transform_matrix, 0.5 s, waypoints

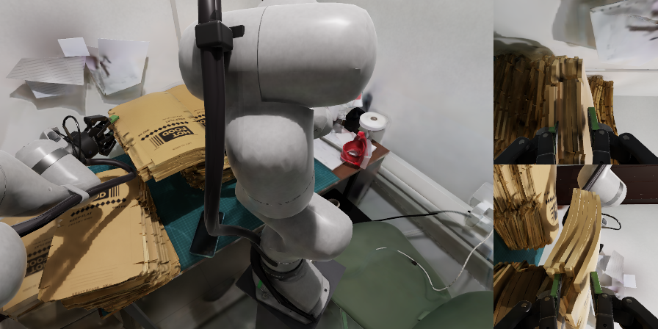R 312 -395 279, 70 70 -14, 9 11 99, 38. L 634 -291 264, 29 -95 -9, 5 -8 100, 36. Camera -122 4 795, 42 -55 -72, -79 -61 0
right matrix: -0.704 0.089 0.704 0.312 0.710 0.111 0.696 -0.395 -0.016 0.990 -0.141 0.279; gripper: 0.038
left matrix: 0.957 0.049 0.287 0.634 0.290 -0.076 -0.954 -0.291 -0.025 0.996 -0.087 0.264; gripper: 0.036

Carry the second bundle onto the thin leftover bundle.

right matrix: -0.680 0.066 0.731 0.310 0.734 0.061 0.677 -0.465 -0.001 0.996 -0.090 0.286; gripper: 0.000
left matrix: 0.975 0.019 0.223 0.640 0.224 -0.081 -0.971 -0.365 -0.001 0.997 -0.083 0.285; gripper: 0.000
